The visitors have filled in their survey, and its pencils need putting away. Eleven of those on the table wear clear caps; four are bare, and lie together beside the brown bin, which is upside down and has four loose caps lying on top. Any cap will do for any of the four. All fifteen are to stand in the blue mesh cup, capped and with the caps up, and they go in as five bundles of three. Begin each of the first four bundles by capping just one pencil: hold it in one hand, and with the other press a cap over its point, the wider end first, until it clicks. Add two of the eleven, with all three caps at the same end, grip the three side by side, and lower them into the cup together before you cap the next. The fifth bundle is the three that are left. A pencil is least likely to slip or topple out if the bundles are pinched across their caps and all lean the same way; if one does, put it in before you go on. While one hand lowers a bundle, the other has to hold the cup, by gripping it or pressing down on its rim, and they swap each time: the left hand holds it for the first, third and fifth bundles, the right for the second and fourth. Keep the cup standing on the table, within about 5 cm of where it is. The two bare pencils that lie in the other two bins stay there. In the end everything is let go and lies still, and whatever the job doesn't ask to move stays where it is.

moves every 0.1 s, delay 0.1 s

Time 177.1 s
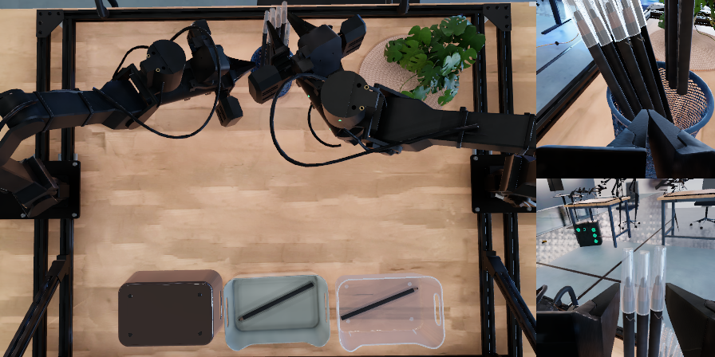C588 R501654315449515585586510550029 L491689310586538534536500407000

R499539495 L499502499
R498534496 L499503499
R499529497 L500502500
R500522497 L499502500
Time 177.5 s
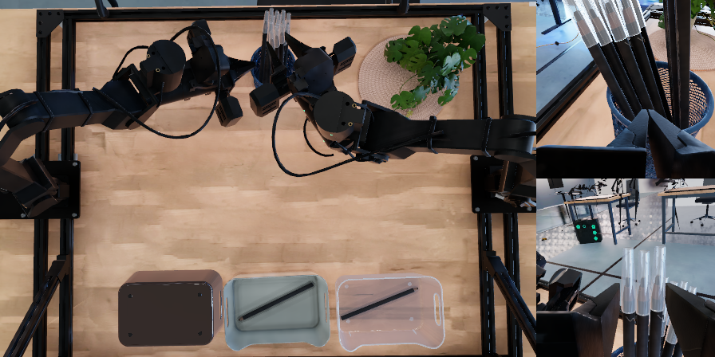C588 R501668313449514585586510550029 L491689310586538534536500407000

R500519498 L499502500
R499513498 L499503500
R499511498 L499503499
R500506499 L499502499
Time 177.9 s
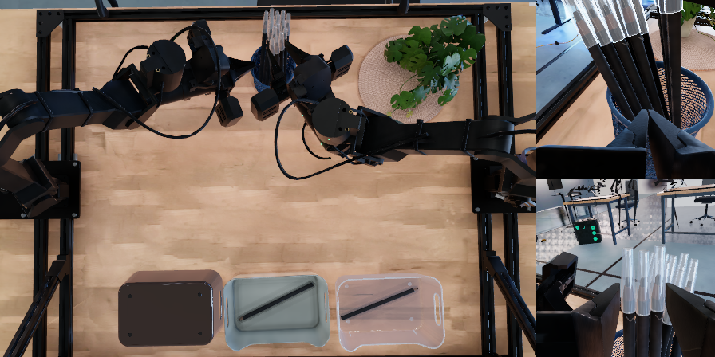C588 R501672313449514585586511550029 L491689310586538534536500407000

R500504499 L499503499
L500502500
L499502500
L499502500
